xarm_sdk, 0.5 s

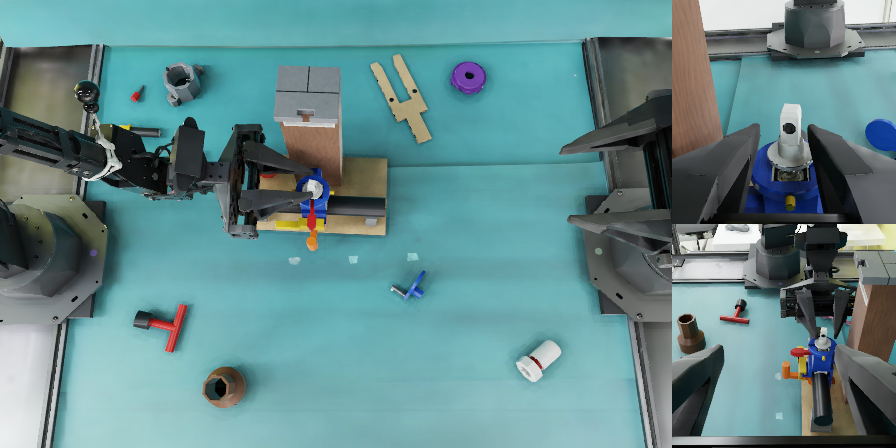R -2 -213 347, 2 98 -18, 100 -2 0, 60. L 76 52 142, -5 -100 1, -100 5 -3, 25. Camera -158 -3 784, 26 2 -96, 0 -100 -2
right.set_servo_cartesian([-2.2, -213.3, 347.3, -178.9, -79.9, 88.0])
right.set_gripper_position(755)
left.set_servo_cartesian([75.8, 52.2, 141.6, -65.0, -88.1, 152.3])
left.set_gripper_position(321)

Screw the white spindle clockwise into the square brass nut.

right.set_servo_cartesian([-2.1, -213.2, 347.0, -179.7, -79.8, 88.7])
right.set_gripper_position(763)
left.set_servo_cartesian([54.4, 75.9, 148.9, -116.4, -73.8, 202.1])
left.set_gripper_position(326)
